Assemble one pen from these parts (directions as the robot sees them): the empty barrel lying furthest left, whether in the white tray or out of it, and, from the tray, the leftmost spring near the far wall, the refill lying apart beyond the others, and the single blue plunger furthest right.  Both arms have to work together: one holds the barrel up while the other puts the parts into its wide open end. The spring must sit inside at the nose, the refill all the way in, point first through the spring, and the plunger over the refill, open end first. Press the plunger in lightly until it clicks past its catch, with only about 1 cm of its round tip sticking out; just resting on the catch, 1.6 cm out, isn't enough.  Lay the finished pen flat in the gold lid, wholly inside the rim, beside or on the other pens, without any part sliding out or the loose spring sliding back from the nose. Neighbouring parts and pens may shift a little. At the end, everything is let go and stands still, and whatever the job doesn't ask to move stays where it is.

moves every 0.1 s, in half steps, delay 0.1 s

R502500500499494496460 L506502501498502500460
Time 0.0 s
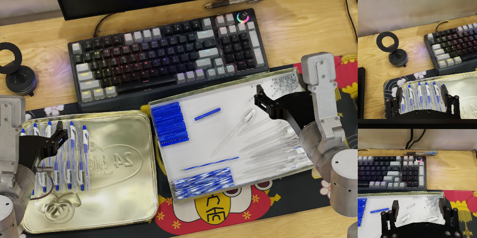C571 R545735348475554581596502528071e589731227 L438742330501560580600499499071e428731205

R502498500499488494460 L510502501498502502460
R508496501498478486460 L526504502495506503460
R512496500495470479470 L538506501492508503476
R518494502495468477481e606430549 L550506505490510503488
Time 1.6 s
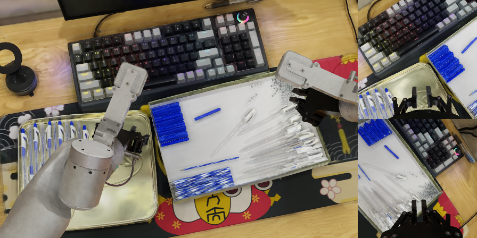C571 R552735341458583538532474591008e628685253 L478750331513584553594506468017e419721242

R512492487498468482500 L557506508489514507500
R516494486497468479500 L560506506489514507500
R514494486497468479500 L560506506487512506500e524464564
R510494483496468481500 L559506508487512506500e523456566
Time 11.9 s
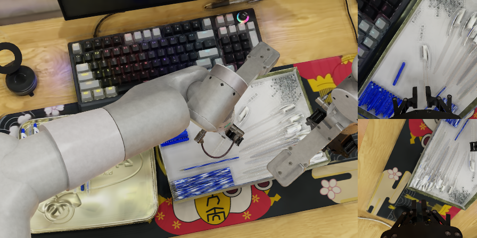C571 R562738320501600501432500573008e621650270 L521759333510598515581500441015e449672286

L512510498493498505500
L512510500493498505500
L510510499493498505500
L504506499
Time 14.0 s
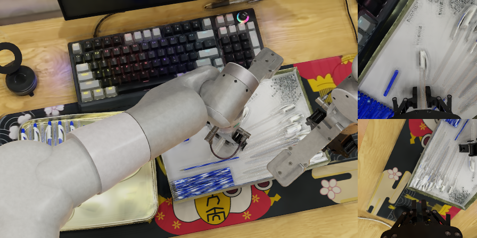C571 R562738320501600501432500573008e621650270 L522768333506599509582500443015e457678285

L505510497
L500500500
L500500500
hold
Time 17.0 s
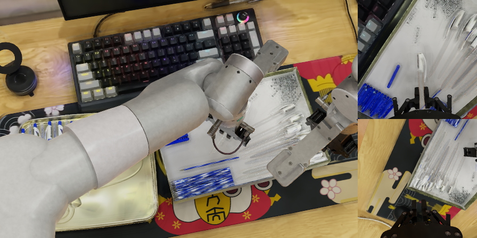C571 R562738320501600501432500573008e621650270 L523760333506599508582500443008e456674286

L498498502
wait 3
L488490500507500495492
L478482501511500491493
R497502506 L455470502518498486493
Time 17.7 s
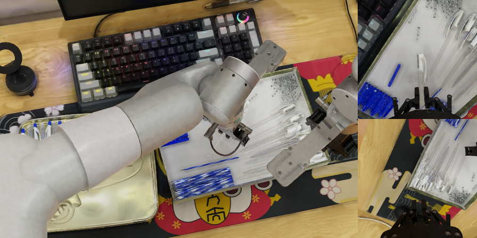C571 R562738320501600501432500573008e621649270 L521758334509599513582500443008e449673285

R495506509e488480511 L448460499523498483493
R493506509e487476508 L456470498516500488493
R489508521504498499500 L458472496518500486493e413508472
R480516532 L450464497523500481493e395514457
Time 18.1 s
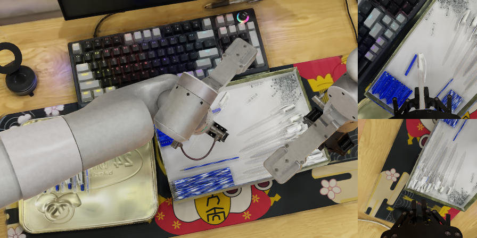C571 R561739322500600501432500573008e619647272 L512752334518595526583500444008e432672282

R485516522 L456476494514498484493
R478520527502500500500 L459478492516500484493
R468526540504500501500 L450472493525500481493
R476522527e467494532 L456482494516498486493
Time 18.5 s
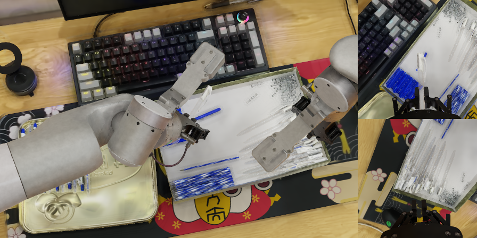C571 R555743330500600504432497573008e613647279 L501745334530585543583499444008e412674272

R476524529502500498500 L457484492516500486493
R472528543 L446476497525500479493
R478520527502498498500 L454490494514498486492
R474522527 L457496490514498488492
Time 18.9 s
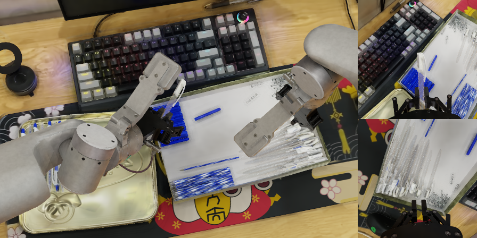C571 R551747336501600505432496573008e606647285 L493740334539575554583497444008e399675260

R466528542504500499500 L448484495525500481493
R459534547 L426494492525498477493e441516399
R464534542504498499500 L433498491523498479493e456516407
R476524527 L455506492512496487493
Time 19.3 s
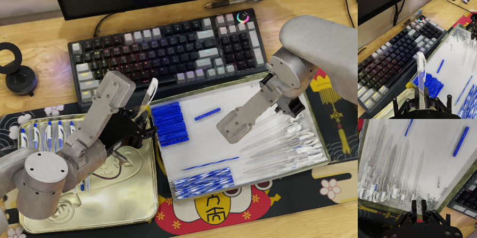C571 R544753346501600509432494573008e597650291 L480737334549555568582496444008e389677245

R479518519 L467504493512498489493
R481516524 L470498496516500488493
R479516523502500500500 L463508493511498491493
R483514518 L470508496509500493493
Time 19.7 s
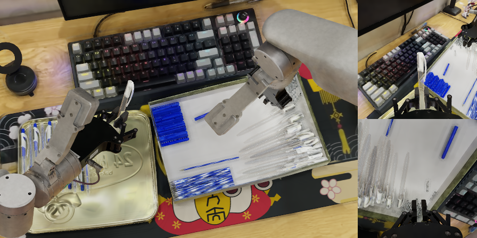C571 R540757351502599510432494573008e592653295 L474735333552544573583495444008e386677236

R488510511 L478508497505500495493
R491506507 L482506498503500496493
R493506507 L484504498505500495493
R493506507 L482506498507500495493
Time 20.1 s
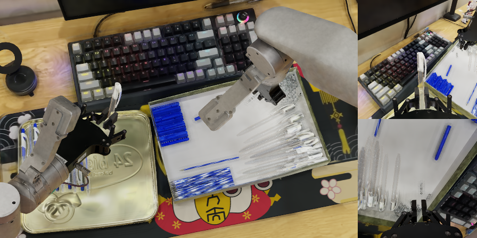C571 R539758352502599510432494573008e589654296 L471735333554539575582494444008e385677232

R493506507 L482508496505500497492
R491504507502498500500 L484506498505500497493
R493504505 L488504498
L492508497
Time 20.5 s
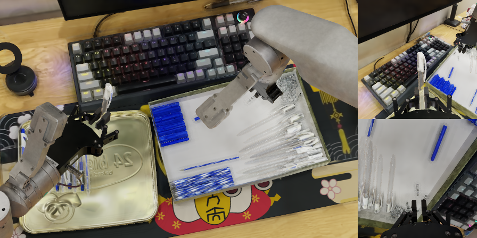C571 R537759354501599511432493573008e587655297 L468735333555533577582494444008e384678230

L498504498
L500504498
L500504498
L500504498
L500504498
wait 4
R498504498498500500500
R497510495496500501500
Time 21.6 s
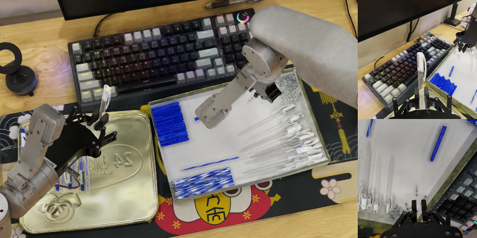C571 R537759354502599511431493572008e587656297 L467736333555534576582494443008e384678230

R497512495
R499514496494502501500
R497514494494500501500
R499512494496500499500
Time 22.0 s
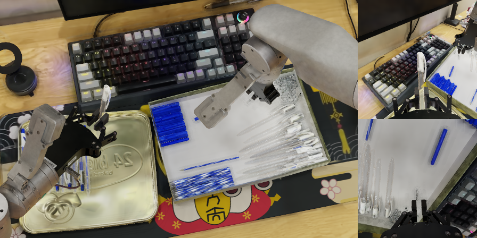C571 R537762354500600508432495573008e586657297 L467736333555534576582494443008e384678230

R497512494494500501500
R497514495494500501500
R499514496496502501500
R497514494494502501500
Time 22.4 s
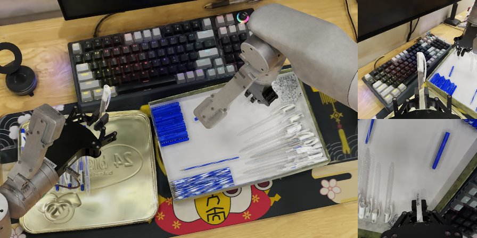C571 R536764353500600505432496573008e584659298 L467736333555534576582494443008e384678230

R497514495494500501500
R497512495
R499512496
R500514498
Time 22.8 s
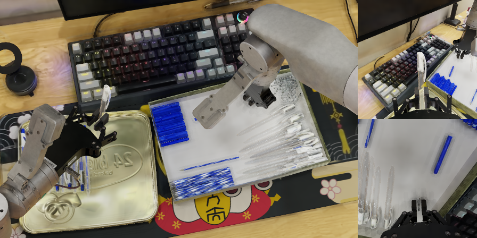C571 R535767352499600502432498573008e583661299 L467736333555534576582494443008e384678230

R500512498
R500508498
R502508498
R502508498
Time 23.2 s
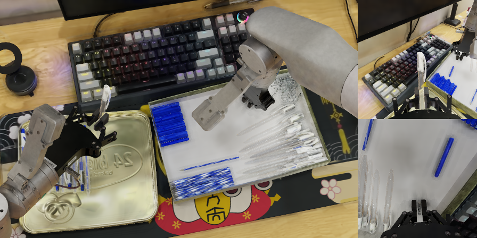C571 R535769352499600502432498573008e583662299 L467736333555534576582494443008e384678230

R500500500
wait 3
R502502498
R502504500
hold
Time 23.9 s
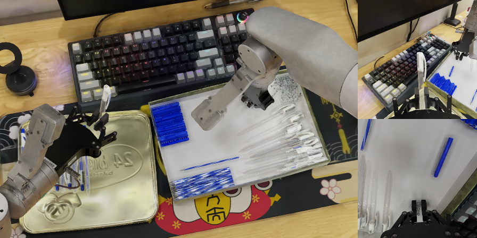C571 R535769352499600502432498573008e582662299 L467736333555534576582494443008e384678230

hold
R501502496
R501502496
R500502498
hold
R500502498
hold
R500504498500500500495
R500504498500500500495
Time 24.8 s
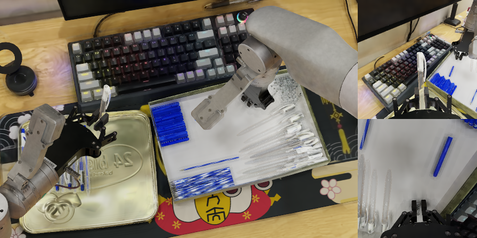C571 R535769353499600502432498573006e582662299 L467736333555534576582494443008e384678230

R500504498500500500495
R500504498
R500504498
R500504498500500500508
R500504498
R500504498
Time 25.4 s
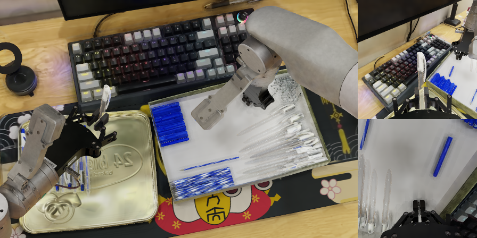C571 R535769353499600502432498573004e583662299 L467736333555534576582494443008e384678230

R503500492
R504496486
R504498482
R508500487
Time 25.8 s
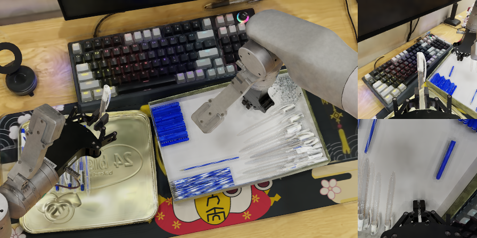C571 R535769350499600502432498573004e584662298 L467736333555534576582494443008e384678230

R507500493
R506498497
R504498501
R504500503
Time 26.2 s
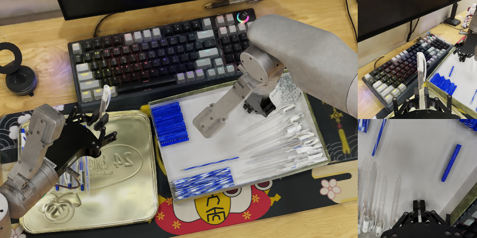C571 R535769349499600502432498573004e585661298 L467736333555534576582494443008e384678230

R504500503
R504498503
R504498503
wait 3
R500498502500500500514
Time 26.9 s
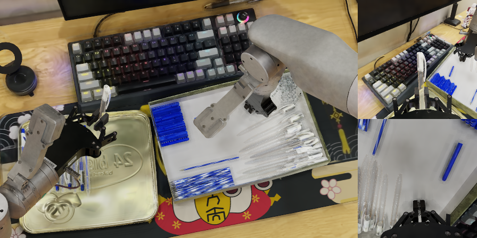C571 R536769349499600502432498573004e585661298 L467736333555534576582494443008e384678230

R500498502500500500505
R498498500
hold
R503498505
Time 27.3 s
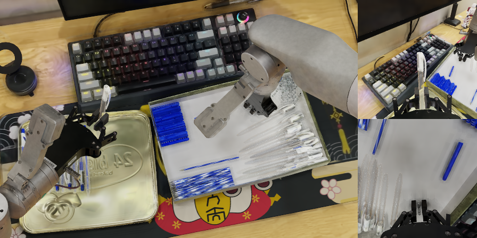C571 R536769349499600502432498573009e585661298 L467736333555534576582494443008e384678230

R509498509
R509498509498500500500
R509500507
R507502507498500498500
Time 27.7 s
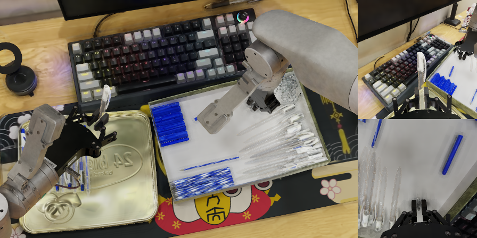C571 R538768351499600502432498573009e585661298 L467736333555534576582494443008e384678230

R505504505
R502506500
R500508498
R498508498
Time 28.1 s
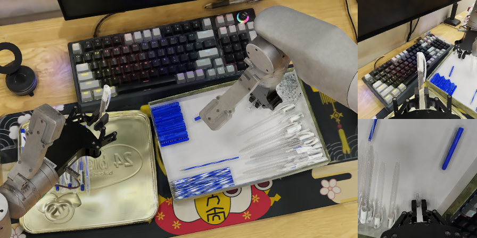C571 R539768352500600501432499573009e584662298 L467736333555534576582494443008e384678230

R498504498
R498502498
R498502498
R498502498
R498502498
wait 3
R498502498498500500495
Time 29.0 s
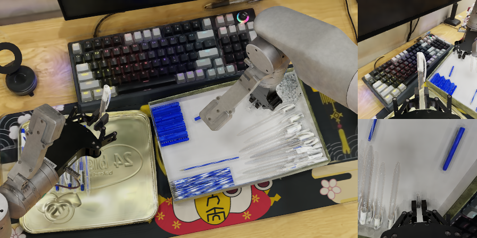C571 R539769352500600501432500573009e584662298 L467736333555534576582494443008e384678230

R498502498498500500495
R498502498500500500495
hold
hold
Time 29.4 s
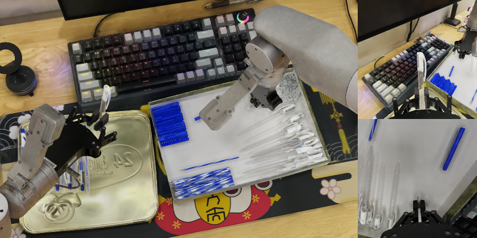C571 R539769352500600501432500573004e584661298 L467736333555534576582494443008e384678230

hold
R498490498500500500508
R498478498
R502458502
R501444506
R497460508
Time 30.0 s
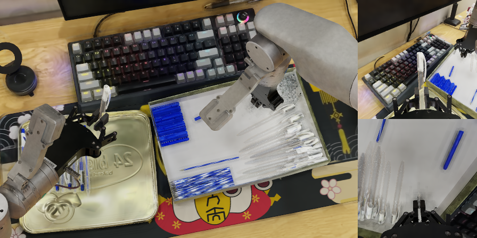C571 R539764351501600500431501573004e585660298 L467736333555534576582494443008e384678230

R497482506
R500494502
R500496502
R500496502
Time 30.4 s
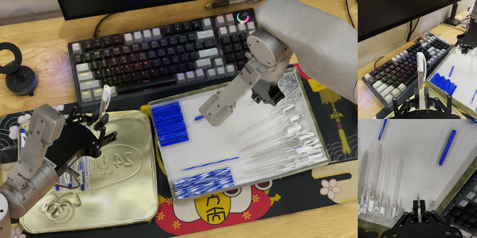C571 R539761351501600500432500573004e586658298 L467736333555534576582494443008e384678230

R500496502
R500496502
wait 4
R490492499504496501500
R480484499510494501500
R462468501522486501500
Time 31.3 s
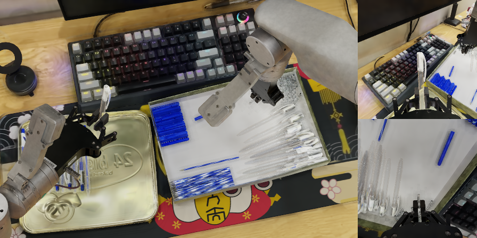C571 R537760351500600502431499572004e586656297 L467736333555534576582494443008e384678230

R450456499530482500500
R442450494532480500500
R445452492532478500500
R442452494532478500500
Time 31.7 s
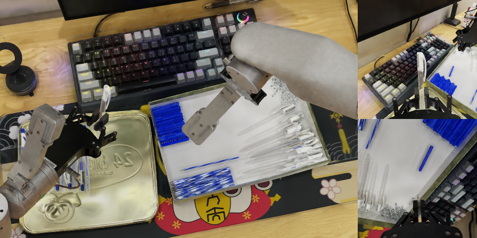C571 R527751351498597524423484561004e588650296 L467736333555534576582494443008e384678230

R442452494532480500500
R441452492532480500500
R441454490532478500500
R441454492532478500500
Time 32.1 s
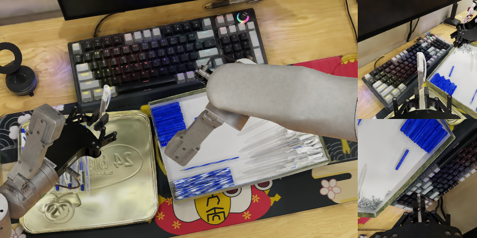C571 R515741351493588546415470544004e586644295 L467736333555534576582494443008e384678230

R441454492532478500500
R441454492533478498500
R441456492533480498500
R441456492532478500500e469488504
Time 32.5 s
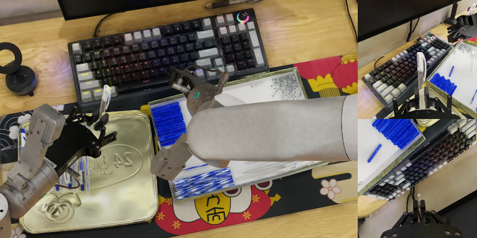C571 R502729350484573567410461520004e580639295 L467736333555534576582494443008e384678230

R441456490532478500500e467490504
R441458490533480498500
R439456490533478498500
R439456490533478498500
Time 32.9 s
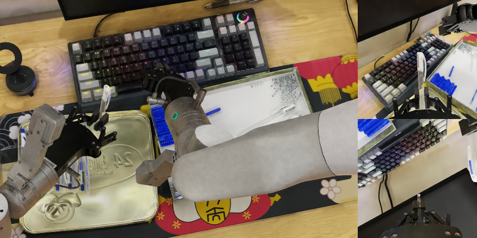C571 R491721349474557578409459500004e574637296 L467736333555534576582494443008e384678230

R441456490533480498500
R439456490533478498500e457496502
R439458490533478498500e463502503
R459482490520488499500
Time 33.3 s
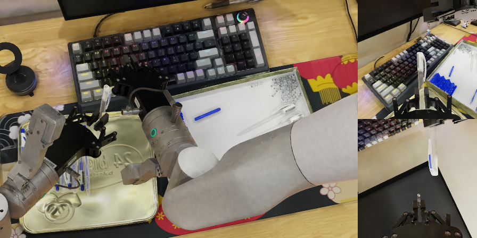C571 R478709348461536585411462476004e565634295 L467736333555534576582494443008e384678230

R473500490512492500500
R481504493508494499500
R485506494506494499500e501526510
R491504495e514532512
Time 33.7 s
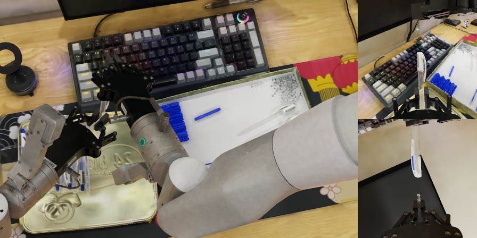C571 R472707346456527586413464467004e560635296 L467736333555534576582494443008e384678230

R501516496
R497516495
R495516493
R495514493e511534512
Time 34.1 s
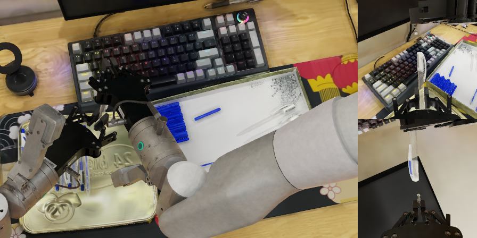C571 R472709345456527586413464466004e561639297 L467736333555534576582494443008e384678230

R499510496e515532510
R504512501
R500506500
hold
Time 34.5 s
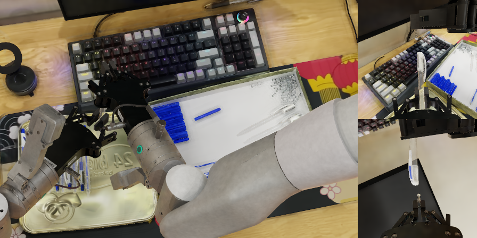C571 R471710345456527586413465466004e563643299 L467736333555534576582494443008e384678230

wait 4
R502504498
R505508497
R503514494
R501518494e509532509
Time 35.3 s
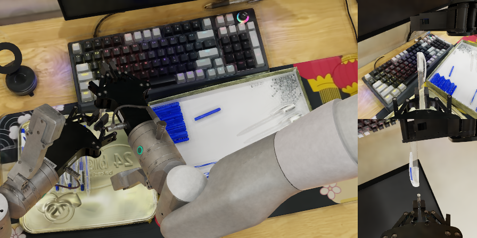C571 R471711345455527585413464466004e563644299 L467736333555534576582494443008e384678230

R501514496e515536508
R504514499
R502508498
R500504498
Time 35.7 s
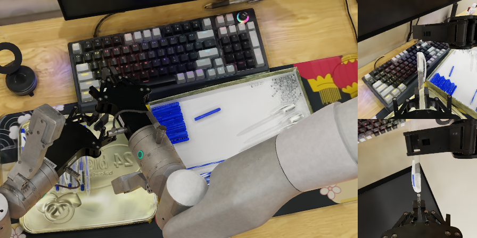C571 R471713344455527585413465466004e564648300 L467736333555534576582494443008e384678230

Re504510503
Re504510503
R502502500
R502500502
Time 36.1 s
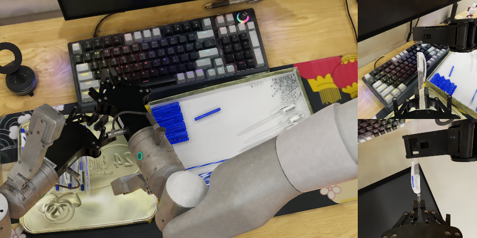C571 R471713343455527585413465466004e565649300 L467736333555534576582494443008e384678230

hold
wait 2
R501502496
R501504494
R499508494
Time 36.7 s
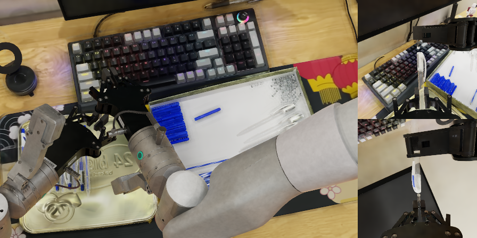C571 R471713343456527586413464466004e565649300 L467736333555534576582494443008e384678230

R499510494
R499512494e503520505
R501512496e505524505
R501516496
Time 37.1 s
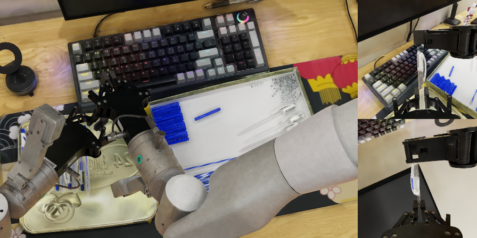C571 R471715342455527585413465465004e564651301 L467736333555534576582494443008e384678230

R499516494
R497514492
R499510496
R498506498e502512502
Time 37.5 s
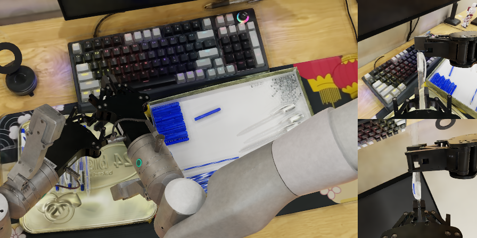C571 R471716342456527586413465466004e564653301 L467736333555534576582494443008e384678230

hold
hold
hold
hold
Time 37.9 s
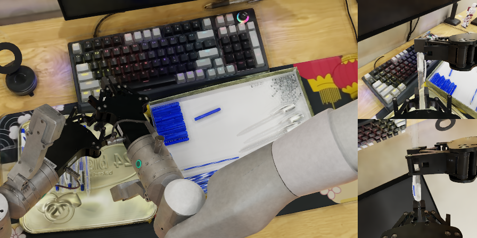C571 R471717341455527585413465466004e564654301 L467736333555534576582494443008e384678230

R500500500502500500514
R500500500502500500505
hold
hold
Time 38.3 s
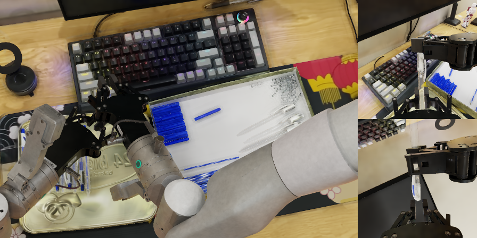C571 R470717342455526586413465465011e564654301 L467736333555534576582494443008e384678230

hold
hold
hold
R505494497
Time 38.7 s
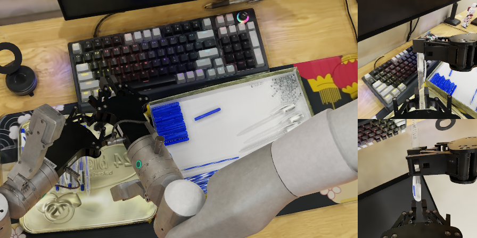C571 R471717342455526586413465466009e564654301 L467736333555534576582494443008e384678230

R509488495
R517488492494506501500
R524490489488512502500
R526502487481516505500
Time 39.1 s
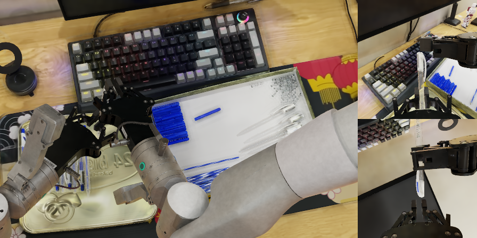C571 R473717340458530586412464470009e565653301 L467736333555534576582494443008e384678230

R530516488477522507500
R532526486475524509500
R530528484473524508500
R532530486471524508500
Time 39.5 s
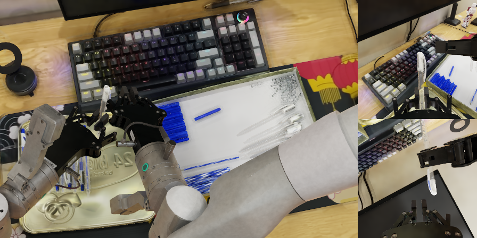C571 R481722337473545585410456495009e567655301 L467736333555534576582494443008e384678230

R530528486472524510500
R534530487473526508500e506500499
R532530486471526508500e504494499
R527520492475524509500
